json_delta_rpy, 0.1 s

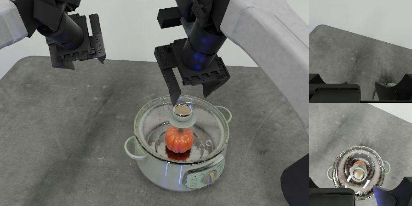R 377 -104 249, 40 19 -90, 43 -90 1, 74. L 484 154 251, 73 4 -68, 20 -97 16, 74. Camera -33 -61 601, 74 6 -67, 8 -100 0

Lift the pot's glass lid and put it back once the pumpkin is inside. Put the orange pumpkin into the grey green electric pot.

{"right": {"position": {"x": 0.8, "y": 0.0, "z": -1.7}}}
